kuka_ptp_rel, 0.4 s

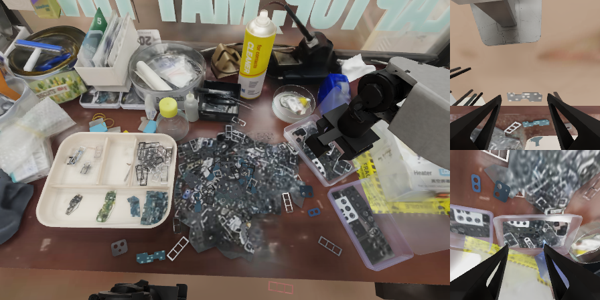R joints -46 -51 66 85 25 -4 77, 584 -299 77, -1 -1 -100, 89 46 -1, 63. L joints 30 50 -82 -120 -59 -20 75, 281 104 12, 1 0 -100, 8 100 0, 81. Camera 323 -8 586, 45 -6 -89, -4 -100 5

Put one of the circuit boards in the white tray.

R: GRIP(63.7)
L: PTP_REL {A1 -0.15, A2 -0.01, A3 0.02, A4 0.29, A5 -0.24, A6 -0.13, A7 -0.30}
L: GRIP(50.9)
